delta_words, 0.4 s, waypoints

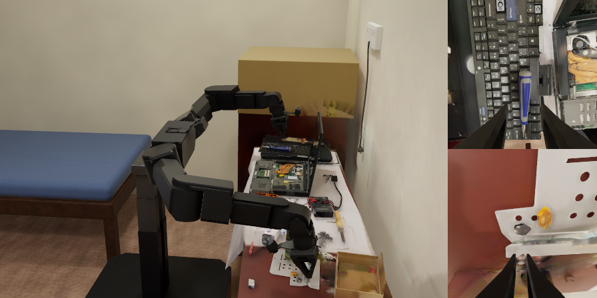R 238 773 1104, 20 98 -5, 28 -1 96, 12. L 279 677 2067, 28 96 -4, -27 4 -96, 37. Base. Camera 807, 0 34 94, 100 0 0

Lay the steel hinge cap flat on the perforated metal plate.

R down 11 near 1 tipaway 0 close 12 L right 0 open 1
